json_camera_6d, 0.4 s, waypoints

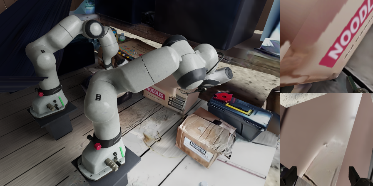R 375 -46 1273, -32 19 93, 75 66 12, 88. L 24 -61 1526, 47 50 73, -5 84 -54, 88. Camera 921, 0 -83 -56
{"right": {"position": [0.375, -0.046, 1.273], "rotation": [0.587, -0.731, 0.349, 0.745, 0.656, 0.120], "gripper": 0.088}, "left": {"position": [0.024, -0.061, 1.526], "rotation": [0.882, -0.216, -0.419, -0.050, 0.841, -0.539], "gripper": 0.088}}

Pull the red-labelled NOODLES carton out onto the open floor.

{"right": {"position": [0.373, -0.023, 1.293], "rotation": [0.583, -0.739, 0.337, 0.750, 0.649, 0.125], "gripper": 0.088}, "left": {"position": [0.023, -0.069, 1.522], "rotation": [0.882, -0.213, -0.421, -0.052, 0.842, -0.537], "gripper": 0.088}}
